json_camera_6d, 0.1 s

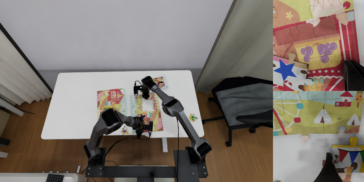R 68 28 1259, -2 44 90, -5 -90 44, 52. L 37 284 1137, 18 40 90, -12 92 -38, 0. Camera 1144, -2 -50 -87
{"right": {"position": [0.068, 0.028, 1.259], "rotation": [-0.998, 0.042, -0.038, -0.054, -0.897, 0.438], "gripper": 0.052}, "left": {"position": [0.037, 0.284, 1.137], "rotation": [0.977, 0.036, -0.212, -0.118, 0.916, -0.384], "gripper": 0.000}}

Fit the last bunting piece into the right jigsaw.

{"right": {"position": [0.067, 0.031, 1.262], "rotation": [-0.998, 0.044, -0.038, -0.056, -0.897, 0.438], "gripper": 0.049}, "left": {"position": [0.033, 0.292, 1.146], "rotation": [0.979, 0.045, -0.199, -0.122, 0.910, -0.395], "gripper": 0.000}}
